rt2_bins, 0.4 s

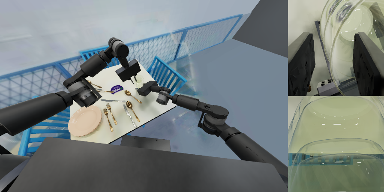R 641 100 39, 51 67 -54, -79 61 1, 71. L 617 136 133, 15 -20 -97, 59 -77 25, 25. Base. Head 6 54. Camera 152 8 609, 56 6 -82, 10 -99 0

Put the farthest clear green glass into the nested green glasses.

0 128 128 128 128 128 128 62 116 143 168 123 141 165 180 128 128 128 128 128
